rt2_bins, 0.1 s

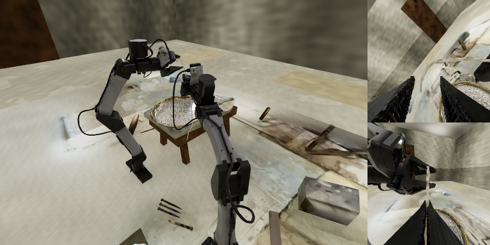R 231 167 561, 26 94 22, 96 -27 0, 2. L 260 235 604, 95 -31 -5, -23 -61 -76, 51. Camera -287 -409 847, 55 62 -56, 74 -67 0

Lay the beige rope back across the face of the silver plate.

0 128 128 128 128 128 128 255 128 128 128 128 128 128 131
